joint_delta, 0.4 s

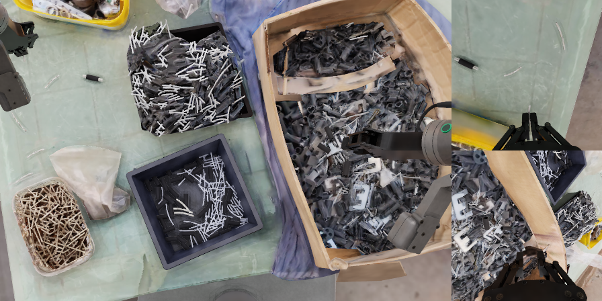R joints 64 75 -92 -117 -33 -30 29, 311 -151 179, 10 57 -82, 14 81 58, 19. L joints -76 48 110 -58 30 -46 -43, 472 386 61, 0 0 -100, -37 93 0, 2. Camera 163 29 1059, 15 1 -99, 4 -100 0

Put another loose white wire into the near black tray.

R500500500500500500500501 L466547495387438556413498
